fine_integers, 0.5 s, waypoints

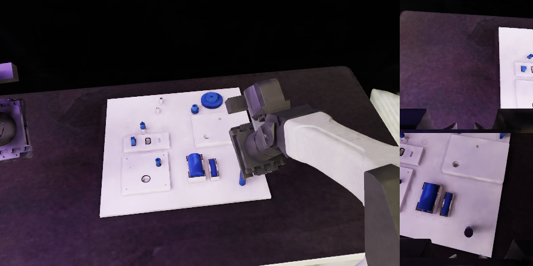R 312 -210 90, 51 8 -85, 11 -99 -3, 32. L 378 227 192, 64 0 -77, 0 -100 0, 25. Camera -128 -10 731, 67 -14 -73, -21 -98 -1
31197,-20998,8975,-29631,-1492,-8290,3214,37753,22745,19225,-29531,24,-10670,2506

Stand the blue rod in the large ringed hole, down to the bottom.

31858,-21092,8507,-29702,-1699,-9018,3208,37709,22718,19212,-29497,20,-10745,2510
